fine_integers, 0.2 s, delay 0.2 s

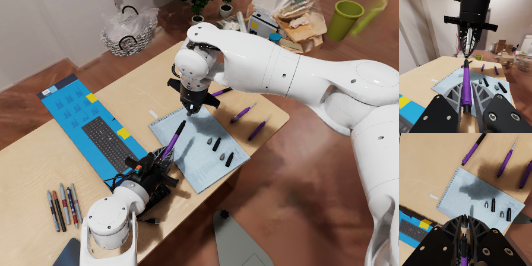R 521 -265 151, 17 -1 -99, -89 -43 -15, 13. L 467 -146 130, 41 -87 -28, -91 -42 0, 14. Camera 155 2 763, 40 -34 -85, -64 -77 0
52114,-26487,15083,-25775,16348,-2261,1324,46739,-14636,13048,17704,-11309,13324,1395

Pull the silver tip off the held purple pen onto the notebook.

52430,-27433,13253,-25934,16444,-1939,0,46739,-14636,13048,17688,-11322,13346,0
